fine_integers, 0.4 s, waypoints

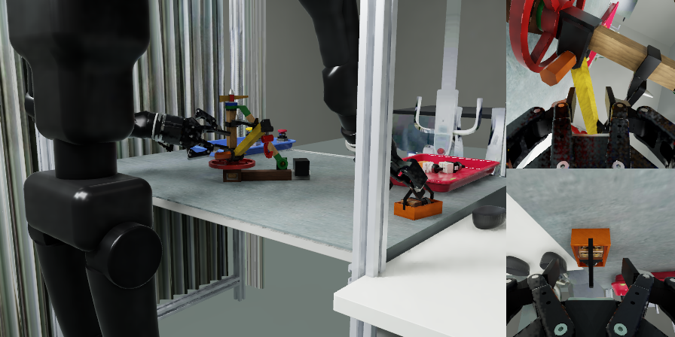R 403 -505 56, 67 -16 -72, 23 97 0, 77. L 366 -14 120, 77 -60 -23, 41 18 89, 37. Camera -503 -952 289, 71 68 -19, 69 -72 -1
40301,-50549,5604,2786,23640,-1066,7733,36637,-1433,12018,14358,11115,3564,3661

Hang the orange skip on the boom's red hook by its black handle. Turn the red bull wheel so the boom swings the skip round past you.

40330,-50584,5591,2790,23639,-1059,7812,35822,2871,13607,17397,11653,4347,3112
